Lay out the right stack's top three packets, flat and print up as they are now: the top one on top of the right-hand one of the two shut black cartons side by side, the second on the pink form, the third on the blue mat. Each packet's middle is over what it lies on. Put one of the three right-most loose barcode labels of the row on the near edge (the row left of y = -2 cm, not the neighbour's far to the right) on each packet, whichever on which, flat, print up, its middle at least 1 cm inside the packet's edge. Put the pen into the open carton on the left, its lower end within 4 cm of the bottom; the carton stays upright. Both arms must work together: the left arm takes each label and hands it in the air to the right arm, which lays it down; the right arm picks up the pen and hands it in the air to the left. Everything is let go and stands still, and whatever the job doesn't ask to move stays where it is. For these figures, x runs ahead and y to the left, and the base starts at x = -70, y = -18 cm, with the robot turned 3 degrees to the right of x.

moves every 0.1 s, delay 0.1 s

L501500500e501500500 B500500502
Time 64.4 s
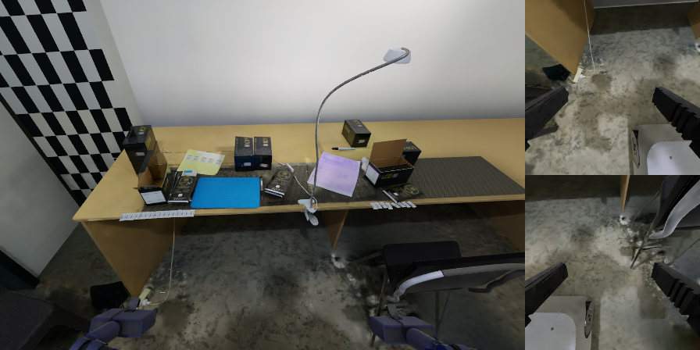C540 R606727325500583556600500500082e611651198 L396723329501581558600501496082e389651200 E500540

L503500500499500497500e502501502
L510498501497500494500e504502505
L518496503497500491500e507502508
L526493505497501488500e509503510
L533489506497502485500e511503512
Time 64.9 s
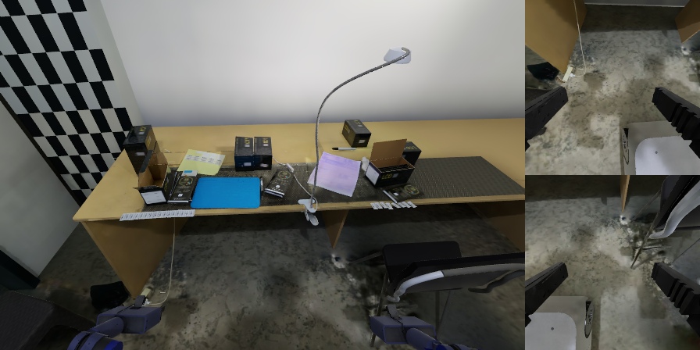C540 R606727325500583556600500500082e611651198 L404722330511582556599490494082e392652203 E500540

L541482509497503482500e513503515
L549475510498505480500e515503516
L554466511500508479500e516503517
L558457511502509477500e517502517
L559447511505510476500e517501517
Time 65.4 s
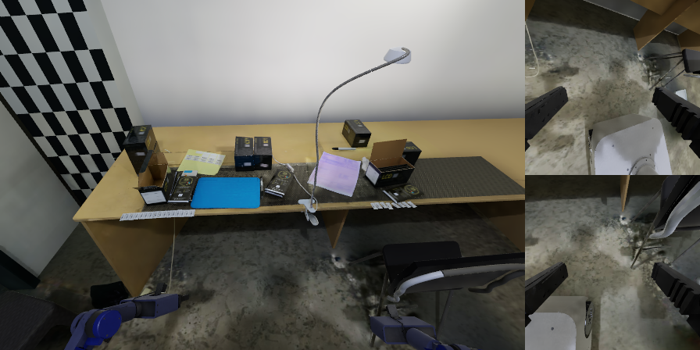C540 R606727325500583556600500500082e611651198 L430708335546573551588456484082e400653211 E500540

L557439510507512476500e517501518
L553432507509513477500e517500519
L548427505510512478500e517499517
L541426502511512478500e516499516
L533427499513511480500e515498515
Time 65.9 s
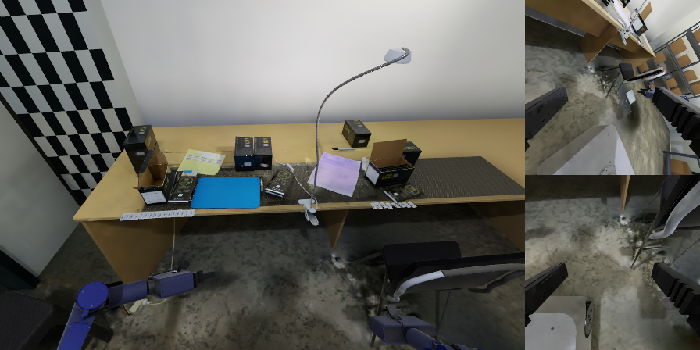C540 R606727325500583556600500500082e611651198 L459673339581537544556429457082e409653220 E500540

L525432496513509482500e513498512
L519440493512508485500e511498510
L512451493510507488500e508498509
L507465494507505492500e505499507
L502481496504503496500e503499504
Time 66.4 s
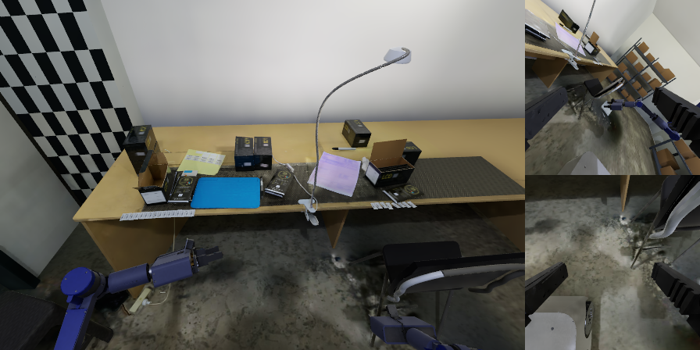C540 R606727325500583556600500500082e611651198 L471641337594503535527429435082e415652226 E500540

L500494498e501500501
hold
L498501499
L498501499
L498502499
L499501499
hold
R497500504500499499500e498501504
R491500514498496498500e494504516
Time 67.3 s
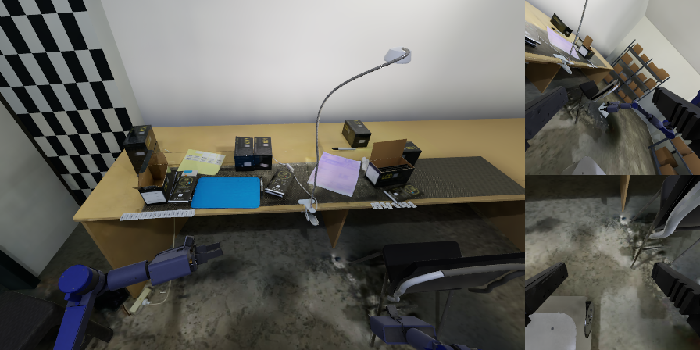C540 R606727325500583556600499500082e610652200 L472638336594500533524430433082e416652227 E500540

R483499527497491496500e488506533
R474495540496487493500e482506547
R465489550495484492500e477504561
R457479559494481490500e473499572
R452468563494478489500e471491579
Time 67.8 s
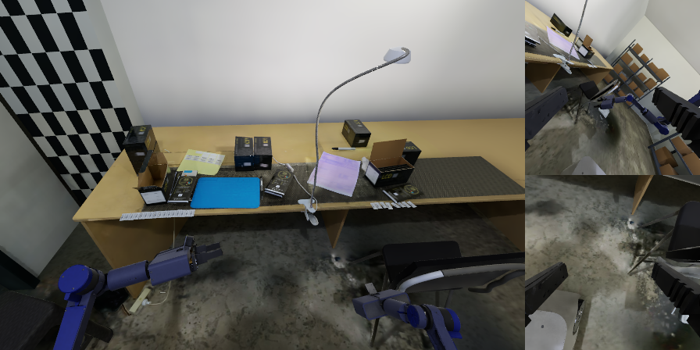C540 R593724343499587549597488523082e602653221 L472638336594500533524430433082e416652227 E500540

R449456565494475487500e469483581
R450445563495474486500e469474581
R451435559496474485500e469466577
R457429551496475484500e470459570
R462427543496477483500e472456561
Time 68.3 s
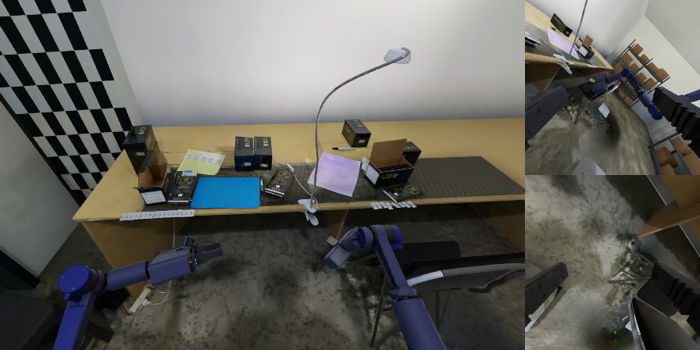C540 R568698374502592538569471567082e587641261 L472638336594500533524430433082e416652227 E500540

R470430534497480484500e476457551
R477438525498484487500e481462538
R484452517499489490500e486470526
R491471509499494494500e492482515
R497489503500498497500e497493506
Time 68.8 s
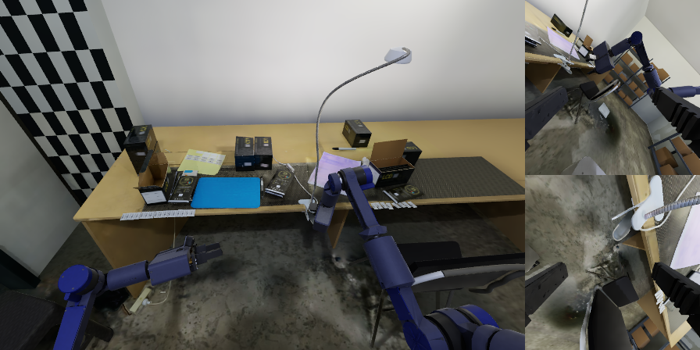C540 R556668388513592536538462584082e577623283 L472638336594500533524430433082e416652227 E500540

R500498501
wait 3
B503504500
B505508500
B508512500
B510514500
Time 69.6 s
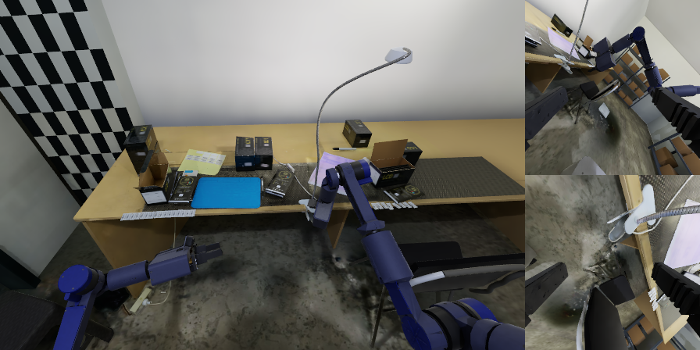C540 R555665389515592537536461585082e576621285 L471638336594500533524430433082e416652227 E500540

B511515500
B511515500
B511516500
B510516500
B510516500
